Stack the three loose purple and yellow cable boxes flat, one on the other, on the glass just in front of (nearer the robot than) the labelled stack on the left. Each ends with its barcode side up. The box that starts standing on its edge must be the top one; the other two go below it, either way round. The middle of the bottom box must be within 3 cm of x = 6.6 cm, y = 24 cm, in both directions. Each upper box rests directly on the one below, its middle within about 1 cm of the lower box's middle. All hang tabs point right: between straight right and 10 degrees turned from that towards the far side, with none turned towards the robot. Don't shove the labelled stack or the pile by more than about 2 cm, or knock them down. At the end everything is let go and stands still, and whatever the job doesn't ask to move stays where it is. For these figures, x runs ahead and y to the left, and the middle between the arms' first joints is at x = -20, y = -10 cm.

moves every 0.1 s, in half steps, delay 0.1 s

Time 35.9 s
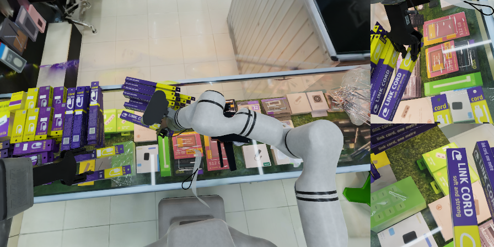C571 R476668302456588516535500594024e563599271 L432637268546583532499537407055e391593196

R500502500500500500488 L526476526519510485500
L528476528519510483500
L530476530519510483500
R506486496 L528478532519510485500
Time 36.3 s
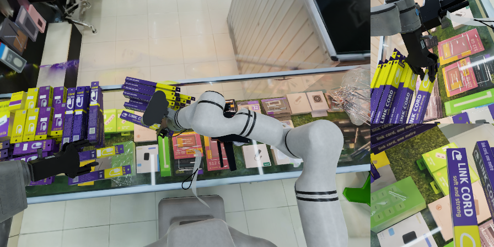C571 R476668302456588516535500594024e563599271 L438632274557573539496550413055e391599197

R514470493 L530478530519512485500
R510444497490504505490 L526480526517510485500
R504430498481510511490 L525484524517508487500
R500434502481512513490 L519488519513506489500
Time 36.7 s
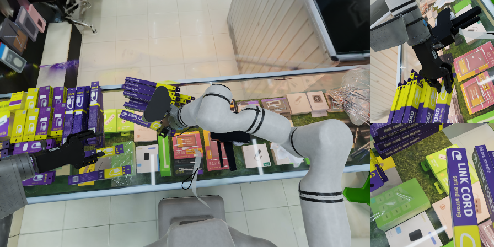C571 R478660301454588512537506593024e565596271 L443627280566561543495561421055e390605200

R500438498479510513490 L521488519513508489500
R500432496473512514490 L523486523517508489500
R500448498481510511490 L517490519513506491500
R500450496479512513490 L517490519513508489500
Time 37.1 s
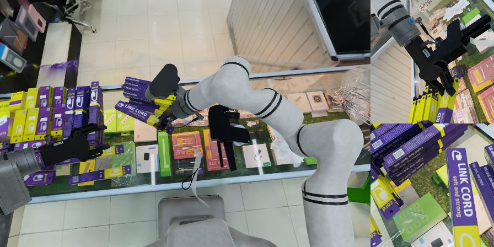C571 R477647300447585503543524587024e565592271 L447625284572552546495570428055e391611203

R499438490471514516490 L523488523517510487500
R499434492469516518490 L525488524517510485500
R497440488469516518490 L523488523517510485500
R499448488469516518490 L521488521519510483500
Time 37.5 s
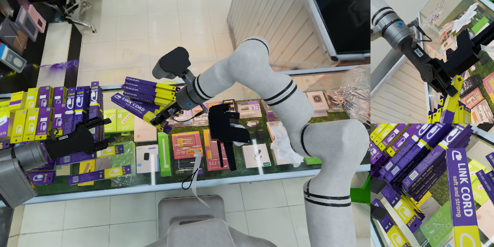C571 R477635298437577492547546575024e565590270 L451622288579540546496578438055e393617207

R499452488469516518490 L521490519519510483500
R501460488469516518490 L519492517517510483500
R499462486469516518490 L517492515517512485500
R501470486469516518490 L515494513517512485500
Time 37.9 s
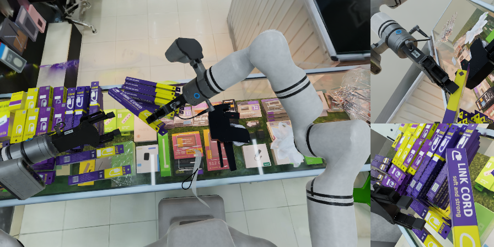C571 R476625295426565483547568556024e569592270 L454620292586526544500587450055e396625212

R499472486469514520490 L513494511517512483500
R501478488469516518490 L510496507517512483500
R499480488469516518490 L508498502517512485500
R499484486469514520490 L504500500509506491500
